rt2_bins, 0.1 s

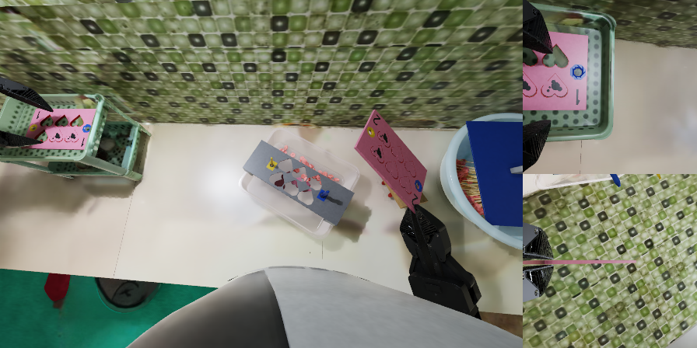R 188 -220 213, 94 30 14, 2 -49 87, 5. L 337 572 233, 2 -36 -93, -100 -2 -2, 74. Camera 144 44 607, 26 8 -96, 6 -100 -6

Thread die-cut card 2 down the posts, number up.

0 128 127 127 120 126 127 255 128 128 128 128 128 128 51
